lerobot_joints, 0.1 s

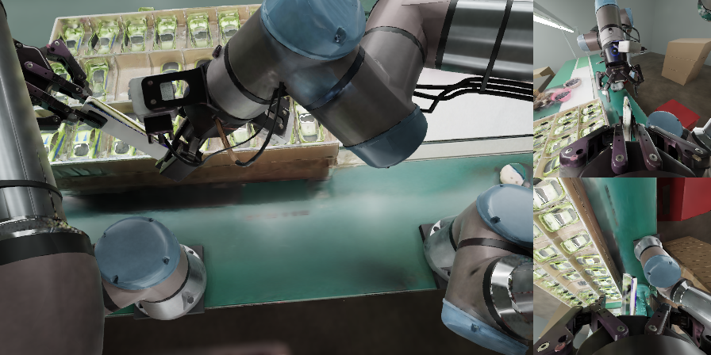R joints 149 -105 118 -140 -82 -10, 115 224 341, 18 59 -79, -96 29 0, 87. L joints 110 -118 109 -43 -129 -28, 143 320 377, -23 -75 -62, -91 40 -14, 18. Camera -196 112 788, 47 -3 -88, -9 -100 -1
{"right_j1.pos": 149.5, "right_j2.pos": -104.5, "right_j3.pos": 117.7, "right_j4.pos": -139.7, "right_j5.pos": -81.8, "right_j6.pos": -10.3, "right_grip.pos": 99, "left_j1.pos": 109.7, "left_j2.pos": -118.1, "left_j3.pos": 109.5, "left_j4.pos": -43.3, "left_j5.pos": -129.0, "left_j6.pos": -27.9, "left_grip.pos": 20}

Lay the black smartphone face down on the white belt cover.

{"right_j1.pos": 149.5, "right_j2.pos": -104.5, "right_j3.pos": 117.7, "right_j4.pos": -139.7, "right_j5.pos": -81.8, "right_j6.pos": -10.3, "right_grip.pos": 100, "left_j1.pos": 109.9, "left_j2.pos": -118.1, "left_j3.pos": 109.5, "left_j4.pos": -43.3, "left_j5.pos": -129.3, "left_j6.pos": -63.3, "left_grip.pos": 0}
